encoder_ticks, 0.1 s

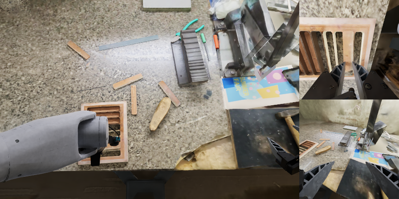R joints 0 53 22 -125 74 43 52, 248 -401 234, 76 28 -58, 36 -93 1, 82. L joints -64 -71 63 -133 -92 41 -26, 254 150 31, 0 13 -99, -100 -4 0, 17. Camera 159 -37 787, 34 -1 -94, -3 -100 0
2042,2651,2294,623,2892,2534,2641,82,1323,1240,2765,540,1000,2509,1753,17

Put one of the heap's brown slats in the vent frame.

2042,2651,2294,623,2892,2534,2641,82,1317,1217,2780,540,988,2484,1757,5
